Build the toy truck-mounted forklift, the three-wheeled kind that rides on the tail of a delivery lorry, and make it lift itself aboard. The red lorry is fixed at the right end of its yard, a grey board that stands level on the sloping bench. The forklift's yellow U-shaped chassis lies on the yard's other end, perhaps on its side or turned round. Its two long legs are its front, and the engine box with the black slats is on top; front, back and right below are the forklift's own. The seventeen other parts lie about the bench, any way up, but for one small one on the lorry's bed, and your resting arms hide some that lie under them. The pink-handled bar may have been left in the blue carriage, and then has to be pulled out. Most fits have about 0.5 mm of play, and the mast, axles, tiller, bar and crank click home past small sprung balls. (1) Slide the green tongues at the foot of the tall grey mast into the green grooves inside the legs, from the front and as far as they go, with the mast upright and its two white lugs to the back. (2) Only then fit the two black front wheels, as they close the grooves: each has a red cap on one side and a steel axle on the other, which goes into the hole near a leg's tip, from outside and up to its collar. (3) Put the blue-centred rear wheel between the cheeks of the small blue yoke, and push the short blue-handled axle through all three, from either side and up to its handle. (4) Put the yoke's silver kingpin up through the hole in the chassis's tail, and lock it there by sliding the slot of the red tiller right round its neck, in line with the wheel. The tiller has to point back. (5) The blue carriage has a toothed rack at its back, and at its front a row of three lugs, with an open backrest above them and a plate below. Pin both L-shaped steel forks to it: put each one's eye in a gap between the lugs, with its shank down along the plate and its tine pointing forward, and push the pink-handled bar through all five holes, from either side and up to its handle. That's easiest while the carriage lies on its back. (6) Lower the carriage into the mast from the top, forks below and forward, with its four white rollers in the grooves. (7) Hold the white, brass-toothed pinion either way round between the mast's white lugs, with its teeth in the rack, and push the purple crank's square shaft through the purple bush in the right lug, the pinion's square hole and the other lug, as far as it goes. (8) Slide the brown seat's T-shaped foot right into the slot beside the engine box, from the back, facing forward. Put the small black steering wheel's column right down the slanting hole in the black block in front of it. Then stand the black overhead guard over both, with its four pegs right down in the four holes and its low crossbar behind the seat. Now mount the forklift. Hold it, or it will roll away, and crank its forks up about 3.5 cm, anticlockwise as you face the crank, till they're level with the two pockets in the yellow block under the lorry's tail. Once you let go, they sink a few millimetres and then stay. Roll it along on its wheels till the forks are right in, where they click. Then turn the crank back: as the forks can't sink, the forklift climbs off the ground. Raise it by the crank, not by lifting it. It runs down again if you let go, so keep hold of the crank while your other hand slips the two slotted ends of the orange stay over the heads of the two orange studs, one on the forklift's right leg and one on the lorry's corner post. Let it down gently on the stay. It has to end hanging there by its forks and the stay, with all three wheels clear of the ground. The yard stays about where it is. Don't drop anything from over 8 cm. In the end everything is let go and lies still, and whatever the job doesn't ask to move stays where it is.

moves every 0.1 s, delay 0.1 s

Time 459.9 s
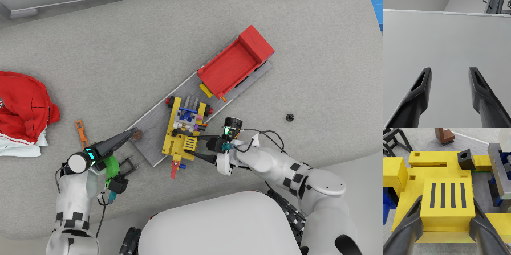C583 R500745268407532520523507597030e568706239 L474708271581464546527593525030e445702212

L530503497504515513500e501495514
L536505495506519518500e502492518
L538508492507522523500e502490520
L536512488509524527500e503488522
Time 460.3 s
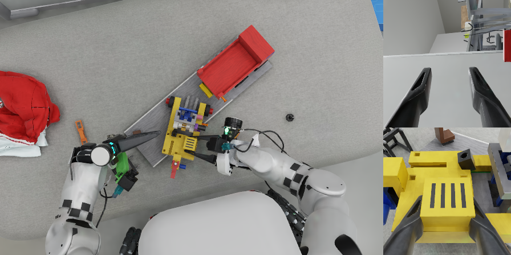C583 R500745268407532520523507597030e568706239 L487711269596483523511596526030e446700218

L531516486511526530500e503485523
L524521486513527532500e504482524
L514524487515526535500e504480523
L502525490517526536500e503478521
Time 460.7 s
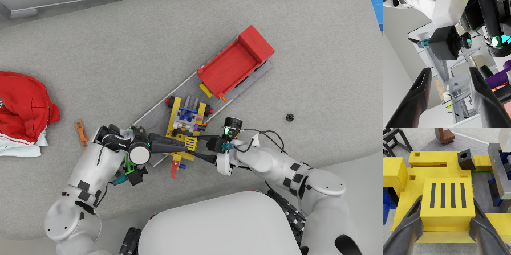C583 R500745268407532520523507597030e568706239 L499720263594529485480588543030e447693228

L490524495519525536500e504476520
L480522501520524536500e504475518
L472518507520522536500e504475516
L468512513519521534500e504475514
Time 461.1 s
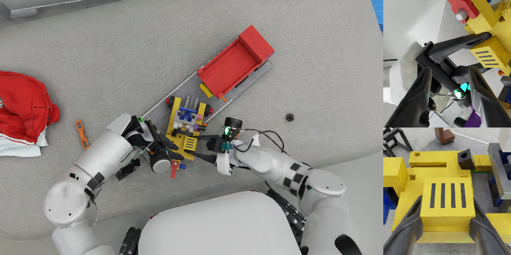C583 R500745268407532520523507597030e568706239 L493731261555579472461554575030e449684235

L466505516518519531500e504477511
L466500518517517527500e503478508
L469496518514514523500e503480507
L474494516511511519500e503484505
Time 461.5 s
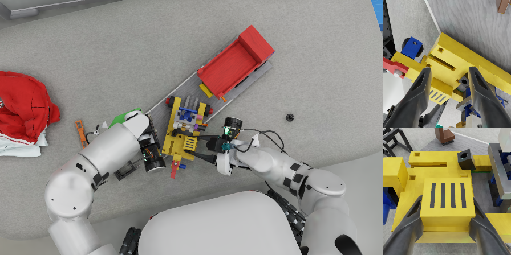C583 R500745268407532520523507597030e568706239 L479733267508599487469515594030e450675240

L481494512509508514500e502488503
L489496507505505508500e501493502
L496498503502502503500e501497501
L499499501
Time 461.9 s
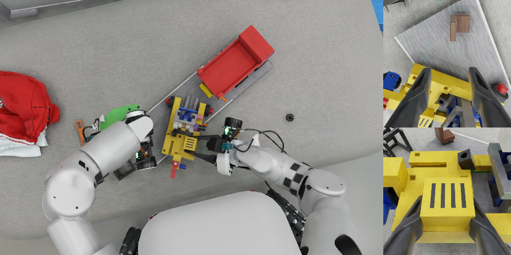C583 R500745268407532520523507597030e568706239 L472732271490599497478501597030e451670241

hold
hold
hold
L499509502e503506500
L497529501e507519500
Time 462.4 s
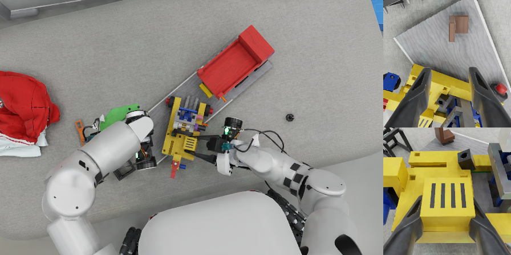C583 R500745268407532520523507597030e568706239 L472732272490599498478500598030e452671241

L497535497e508523499
L499519496e504512499
L500504498
hold
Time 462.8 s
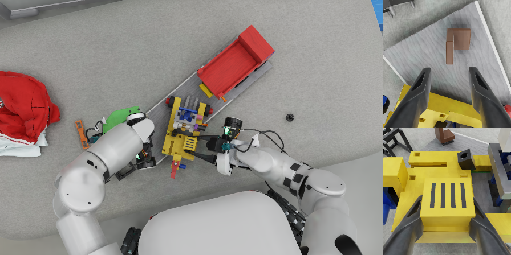C583 R500745268407532520523507597030e568706239 L471741271490599498478500598030e454677241

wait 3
L499502499500500500493
L499503500500500500493
L500503500501500500495
L501504499
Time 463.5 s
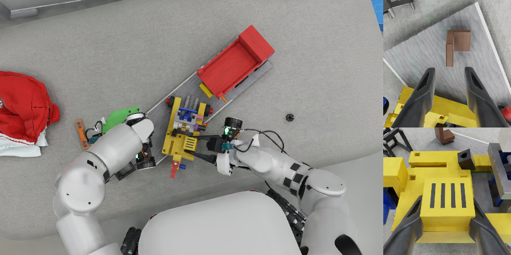C583 R500745268407532520523507597030e568706239 L471742272490599498478500598024e454677241

L501504499
L500504500
L500504500501500500500
L500504499
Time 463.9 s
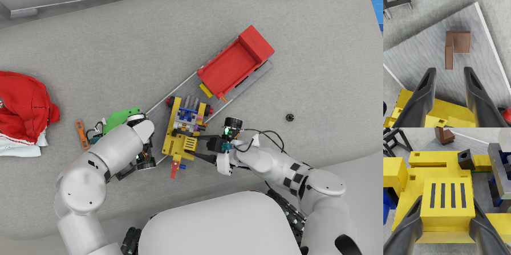C583 R500745268407532520523507597030e568706239 L471743272490599499478499598023e454678241

L500503499
L500503499
L500504500
L500504500
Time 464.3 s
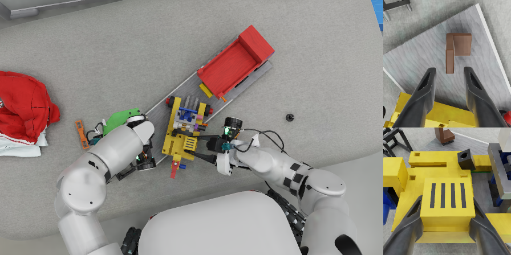C583 R500745268407532520523507597030e568706239 L471744271490599500478498597023e454678241

L500504499
L501504499
L501504499
L500504499
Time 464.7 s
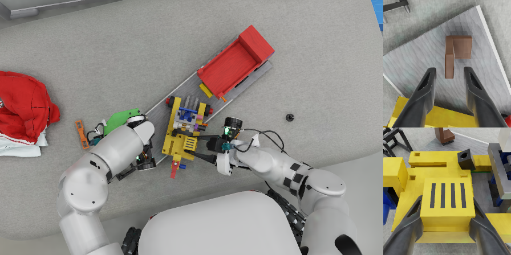C583 R500745268407532520523507597030e568706239 L471745271490599500478498597023e455679241

L500504500
L501504500e505499502
L501504499e504498502
L500502501
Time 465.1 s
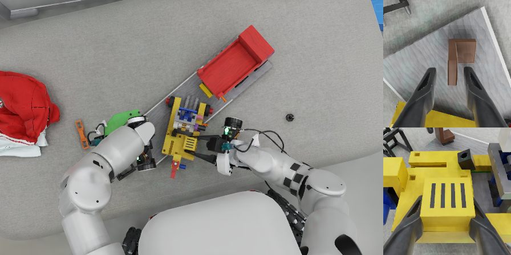C583 R500745268407532520523507597030e568706239 L471747271490599499478499598023e456680241

L500502501
L500503500
L500504499
L500503499
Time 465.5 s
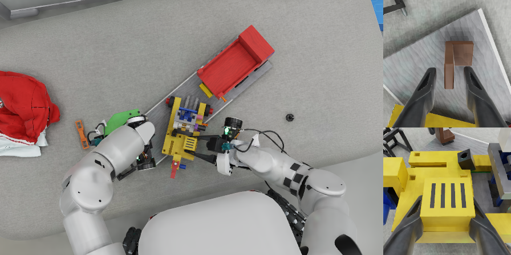C583 R500745268407532520523507597030e568706239 L470748271490599500478498597023e456680241

L501503500
L501503500
L500503499
L500502499
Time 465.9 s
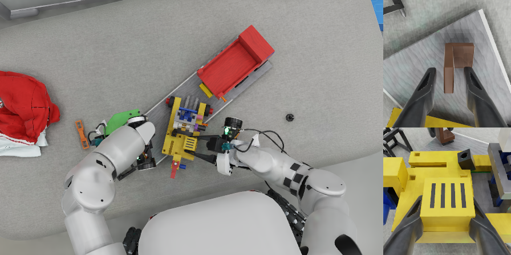C583 R500745268407532520523507597030e568706239 L470749272490599500478498597023e457680241

hold
hold
hold
L501500500500500501478
L500500500500500501478
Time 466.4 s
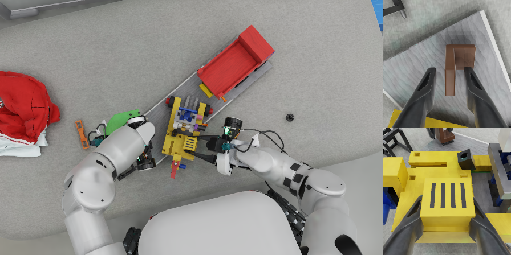C583 R500745268407532520523507597030e568706239 L470749271489599500478498598016e457681241

L500500500500500500491
hold
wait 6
L500496500
L500491500
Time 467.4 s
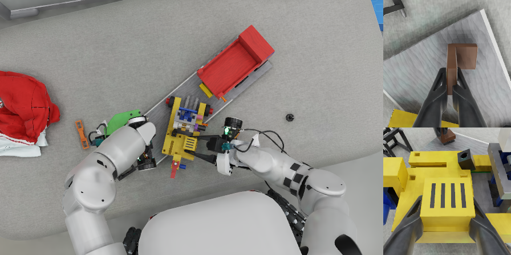C583 R500745268407532520523507597030e568706239 L470749271489599499478498598006e457680241

L500485502
L500481502
L500482502
L500485502
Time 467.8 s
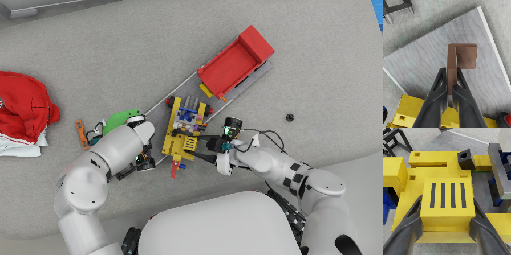C583 R500745268407532520523507597030e568706239 L470743271489599499478499598006e454677241

L500492501
L500497501
hold
hold
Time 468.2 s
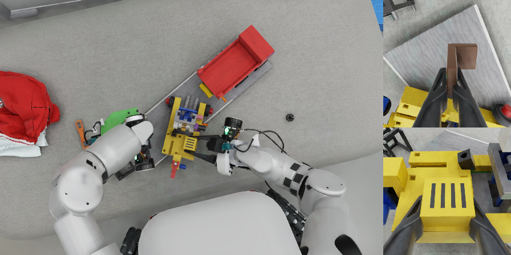C583 R500745268407532520523507597030e568706239 L470740271489599499478498598006e453674241

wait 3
L504499497500502500496e500499500
L511497488498509500496e499497500
L518495478495518501496e498496500
L521492472495523501496e498495500
L521490470496524500496e497494500
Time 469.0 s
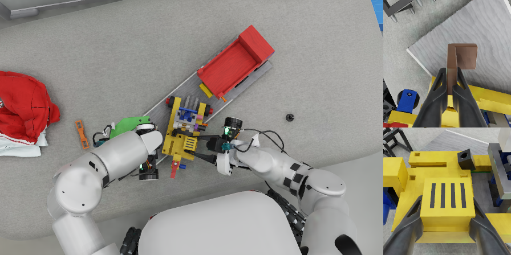C583 R500745268407532520523507597030e568706239 L476739264488599497496503600006e453673241

L516490474497520500496e498494500
L510493484498513500496e499496500
L503497495500505500496e499499500
hold
